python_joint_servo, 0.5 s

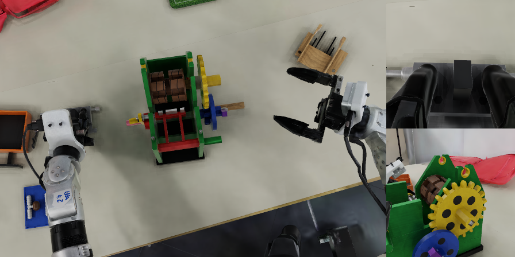R joints -19 -60 -6 4 66 6 58, 317 -174 207, 55 83 11, 83 -55 -1, 81. L joints -47 35 -10 34 -31 27 -8, 448 208 24, 86 -14 -49, -16 -99 0, 27. Camera 149 32 835, 24 -7 -97, -27 -96 0
right.servo_j([-0.333, -1.050, -0.103, 0.072, 1.145, 0.104, 1.008])
right.gripper.move(0.081)
left.servo_j([-0.816, 0.604, -0.169, 0.596, -0.541, 0.477, -0.146])
left.gripper.move(0.027)

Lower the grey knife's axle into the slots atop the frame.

left.servo_j([-0.818, 0.603, -0.170, 0.596, -0.540, 0.476, -0.147])
left.gripper.move(0.000)
